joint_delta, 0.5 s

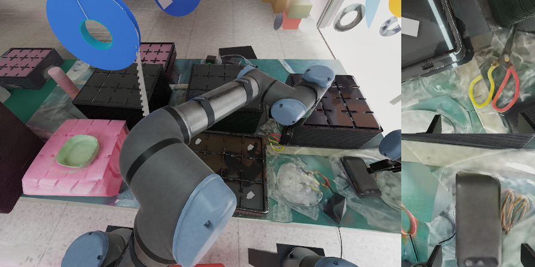R joints -115 -88 -124 -54 93 -32, 346 -622 119, 8 1 -100, 12 -99 0, 87. L joints -132 -131 -62 -76 87 -110, 474 -291 124, -2 -5 -100, 92 -38 0, 86. Camera 66 1 750, 53 9 -84, 9 -99 -4

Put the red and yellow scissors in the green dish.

R500500500500500500501 L497460521512519531502
